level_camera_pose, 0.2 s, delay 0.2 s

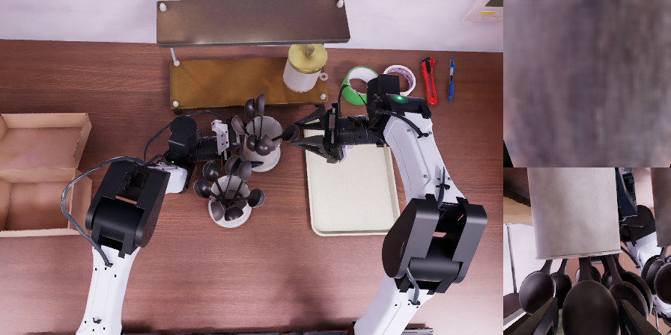R 134 697 286, -91 41 8, -13 -9 -99, 41. L 56 815 301, 99 6 9, 9 0 -100, 84. Camera 864, 5 96 29, 100 -5 0
R534674321409541508487491401041 L514704325599506509509500400084

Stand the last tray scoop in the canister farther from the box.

R547672322410541515482496402042 L515704325599506509509500400070
